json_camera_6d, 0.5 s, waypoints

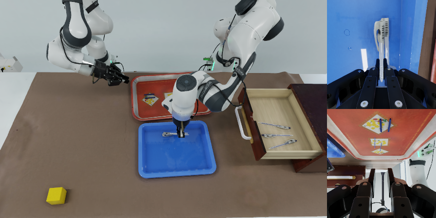R -180 -142 985, 81 25 52, -12 -80 58, 20. L 75 114 961, 0 59 81, -3 -81 59, 9. Camera 875, 2 -59 -81
{"right": {"position": [-0.180, -0.142, 0.985], "rotation": [-0.569, 0.538, 0.622, -0.125, -0.804, 0.582], "gripper": 0.020}, "left": {"position": [0.075, 0.114, 0.961], "rotation": [-0.999, 0.024, -0.021, -0.032, -0.807, 0.590], "gripper": 0.009}}

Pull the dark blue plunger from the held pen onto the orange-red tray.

{"right": {"position": [-0.180, -0.142, 0.985], "rotation": [-0.571, 0.538, 0.621, -0.126, -0.804, 0.581], "gripper": 0.020}, "left": {"position": [0.074, 0.134, 0.965], "rotation": [-0.998, 0.044, -0.052, -0.066, -0.809, 0.585], "gripper": 0.000}}
